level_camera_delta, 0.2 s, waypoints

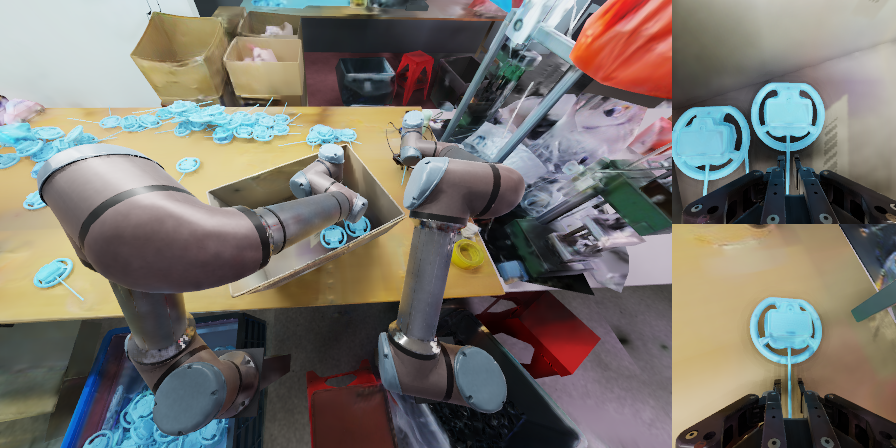R 378 735 787, 24 95 19, 93 -17 -32, 22. L -2 718 453, 0 99 -13, -99 -2 -16, 13. Camera 755, 2 86 51, 100 -3 0

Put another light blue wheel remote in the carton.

R500493500500500500479 L501472495500500500516
